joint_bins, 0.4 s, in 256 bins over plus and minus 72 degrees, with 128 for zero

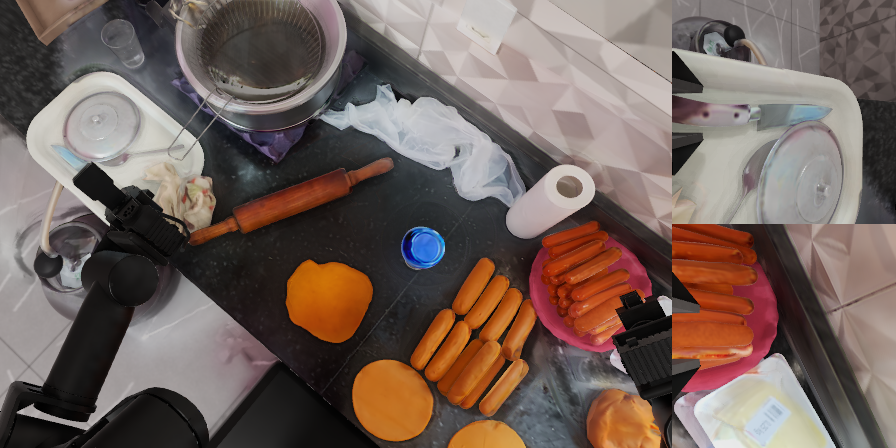R joints -45 -31 42 -90 -118 29 -84, 572 -177 160, 46 -8 -88, -41 -90 -13, 35. L joints 34 22 34 -110 78 13 74, 177 648 28, -1 71 -70, 100 1 0, 31. Camera 204 134 1026, 20 16 -97, 64 -77 0

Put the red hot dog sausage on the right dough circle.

128 132 133 141 137 128 141 81 133 129 136 111 137 134 141 75
